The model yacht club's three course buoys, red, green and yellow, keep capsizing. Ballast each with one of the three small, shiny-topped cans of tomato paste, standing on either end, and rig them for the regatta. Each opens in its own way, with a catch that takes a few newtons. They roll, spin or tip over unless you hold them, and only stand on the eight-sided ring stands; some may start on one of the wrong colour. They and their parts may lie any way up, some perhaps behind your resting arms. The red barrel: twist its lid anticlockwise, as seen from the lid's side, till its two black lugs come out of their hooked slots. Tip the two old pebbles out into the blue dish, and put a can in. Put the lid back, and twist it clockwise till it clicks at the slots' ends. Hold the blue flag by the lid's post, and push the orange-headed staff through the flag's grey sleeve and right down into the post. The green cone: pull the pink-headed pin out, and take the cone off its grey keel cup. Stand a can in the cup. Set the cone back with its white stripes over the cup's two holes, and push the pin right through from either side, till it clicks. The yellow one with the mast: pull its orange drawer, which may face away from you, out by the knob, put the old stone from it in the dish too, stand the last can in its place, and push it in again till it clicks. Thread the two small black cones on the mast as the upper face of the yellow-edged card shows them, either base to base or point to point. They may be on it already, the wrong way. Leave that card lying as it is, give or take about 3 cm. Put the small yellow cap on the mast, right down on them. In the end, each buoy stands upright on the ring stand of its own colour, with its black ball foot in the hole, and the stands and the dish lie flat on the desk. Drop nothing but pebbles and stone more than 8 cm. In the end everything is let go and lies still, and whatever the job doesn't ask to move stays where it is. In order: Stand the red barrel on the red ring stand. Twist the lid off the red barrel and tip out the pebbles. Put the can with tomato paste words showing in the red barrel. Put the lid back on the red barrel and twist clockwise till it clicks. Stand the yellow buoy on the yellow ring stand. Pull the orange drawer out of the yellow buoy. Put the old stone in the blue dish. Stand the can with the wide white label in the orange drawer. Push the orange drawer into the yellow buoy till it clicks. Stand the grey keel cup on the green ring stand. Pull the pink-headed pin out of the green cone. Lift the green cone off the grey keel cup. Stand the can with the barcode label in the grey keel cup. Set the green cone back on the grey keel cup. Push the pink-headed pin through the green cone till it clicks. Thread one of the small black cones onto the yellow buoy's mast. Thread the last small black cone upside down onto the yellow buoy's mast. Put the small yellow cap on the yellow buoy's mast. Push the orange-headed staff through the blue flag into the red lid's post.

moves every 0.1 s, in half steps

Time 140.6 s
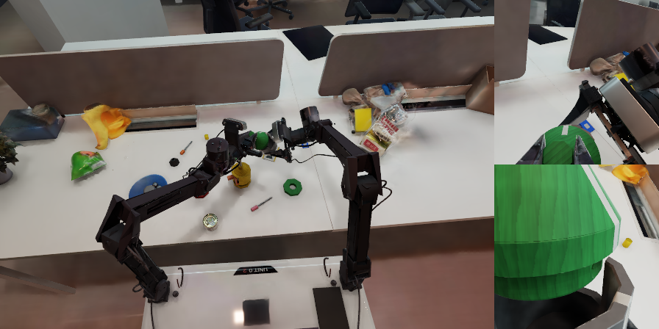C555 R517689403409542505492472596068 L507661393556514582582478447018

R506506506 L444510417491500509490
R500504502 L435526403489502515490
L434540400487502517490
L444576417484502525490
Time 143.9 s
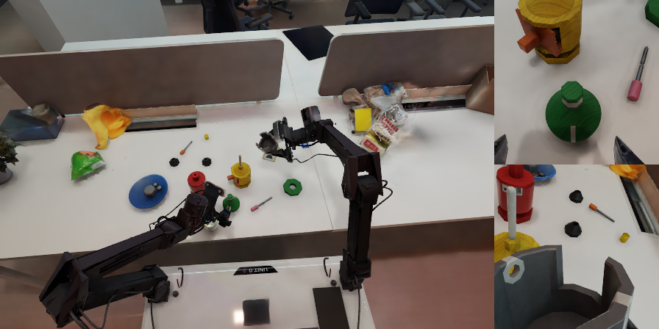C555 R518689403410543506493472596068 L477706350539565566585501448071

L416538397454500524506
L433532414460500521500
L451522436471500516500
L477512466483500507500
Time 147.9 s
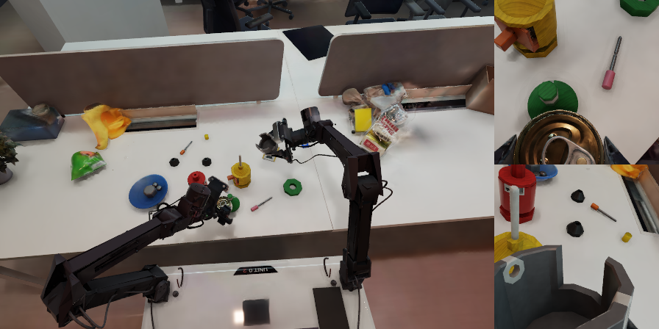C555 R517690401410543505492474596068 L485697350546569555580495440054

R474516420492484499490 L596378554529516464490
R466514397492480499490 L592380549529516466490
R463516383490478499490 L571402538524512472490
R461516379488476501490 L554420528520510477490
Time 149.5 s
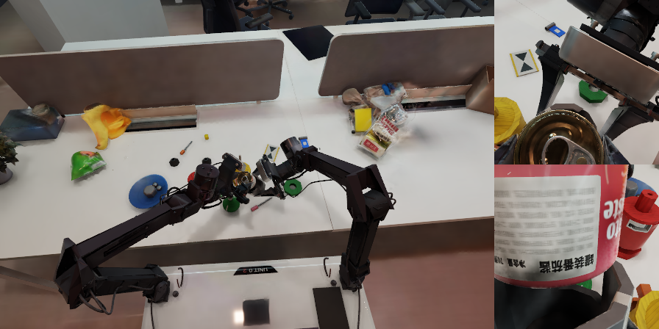C555 R505697362414544476467487594068 L502677359565548560571490431054

hold
hold
L502504500
L502508502500502502490
L504512502
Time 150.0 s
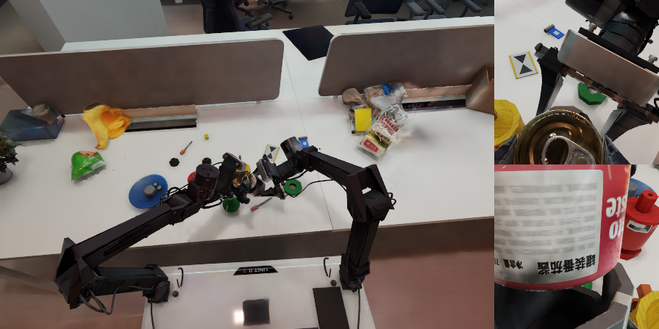C555 R505697362413544476467487594068 L502676359565547560571490430054

L504518502496504504490
L502514502
L500508500
L500510502
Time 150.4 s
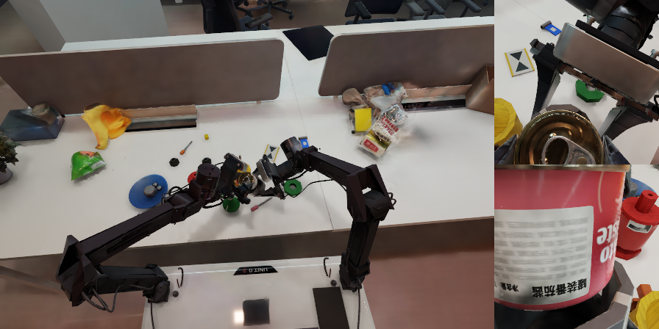C555 R505697362413544476467487594068 L503678359566548558570489429054

L502516504
L502516502
L502518502
L502522504
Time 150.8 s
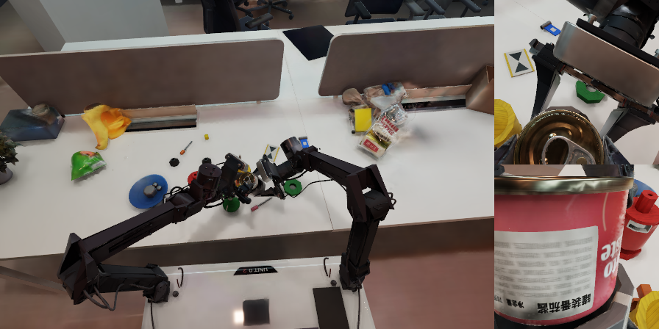C555 R505697362413544476467487594068 L504679360566548558570489429054

L502520502
L502520502
L504520504
L502520502
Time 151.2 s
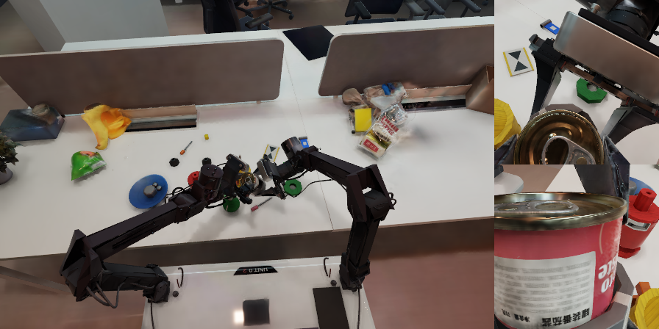C555 R505698363413544476468487594068 L504680360566548558570489430054

R496498498 L502522502
L504520502
L504516502
L500512500
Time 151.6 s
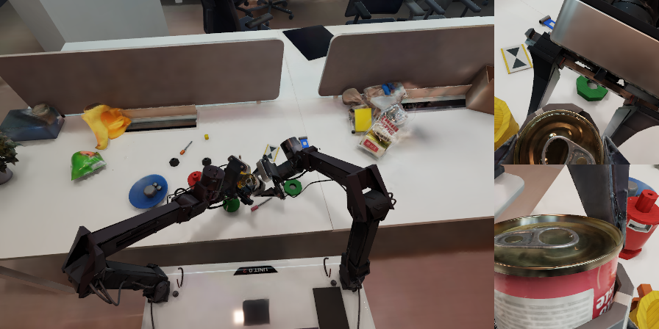C555 R505697362413544476467487594068 L505683361566549558570489429054

L498508500
L500508500
L500508500
L498508500
L498506500
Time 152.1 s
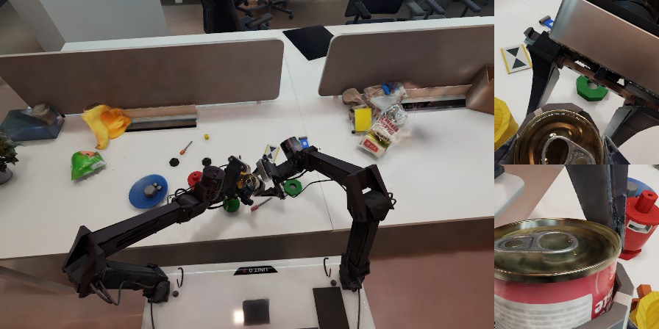C555 R505697362413544476467487594068 L505683361566548558570489429054

L498506500
L498504500
hold
hold
hold
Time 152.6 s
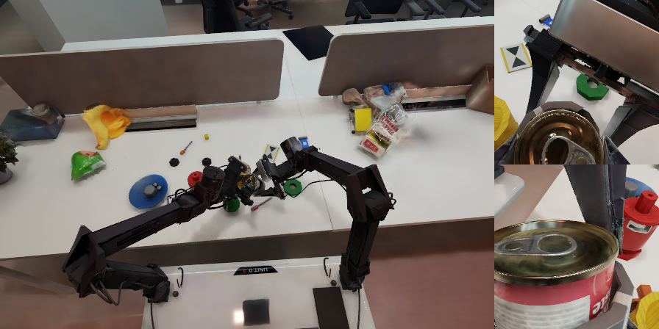C555 R505697362413544476467487594068 L505684361566549558570489429054

L500502500500500500515
L500502500500500500515
L500500500500500500513
hold
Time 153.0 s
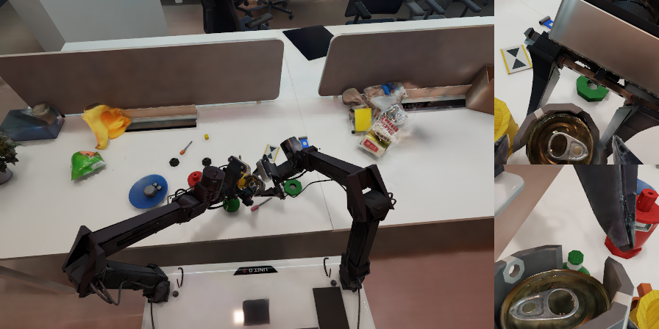C555 R505698362414544476467487594068 L505683361566548558570489429067

hold
hold
hold
hold
hold
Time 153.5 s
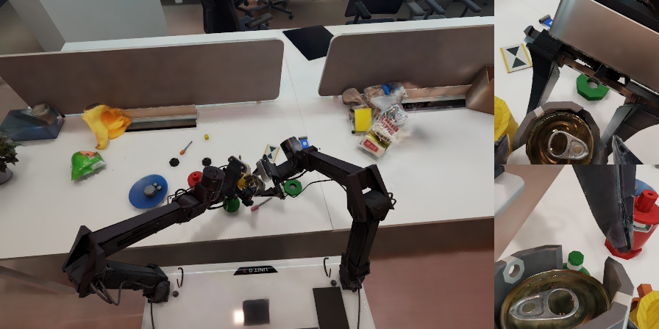C555 R505697362414544476467487594068 L505684361566549558570489429067

L481490484
L460478471500498502500
L434502469487488515500
L420532474476476528500
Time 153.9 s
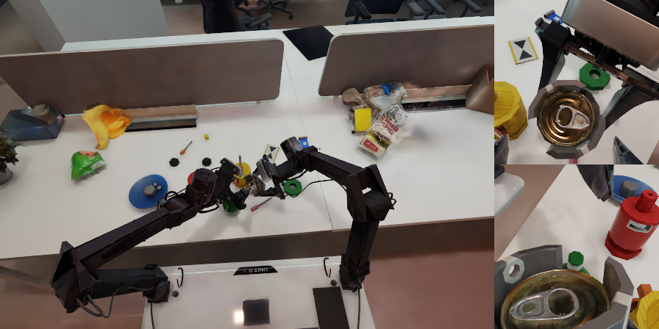C555 R505697362413544476467487594068 L499681356564550558571490430067

L413578481467470540500
L415596487469468542500
L438588493478476530472
L458572495486484521472
